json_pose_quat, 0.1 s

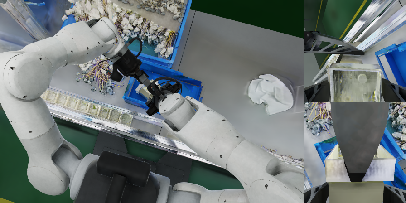R 335 -11 293, 39 37 -84, 85 -50 17, 54. L 355 23 312, -34 -76 -56, 40 42 -81, 51. Camera 100 -56 1114, 24 7 -97, 28 -96 1
{"right": {"position": [0.335, -0.011, 0.293], "rotation": [0.061, -0.821, -0.497, -0.273], "gripper": 0.054}, "left": {"position": [0.355, 0.023, 0.312], "rotation": [0.051, -0.267, -0.842, 0.467], "gripper": 0.051}}

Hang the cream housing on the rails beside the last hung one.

{"right": {"position": [0.334, -0.012, 0.296], "rotation": [0.061, -0.821, -0.496, -0.275], "gripper": 0.057}, "left": {"rotation": [0.051, -0.267, -0.841, 0.467], "gripper": 0.038}}
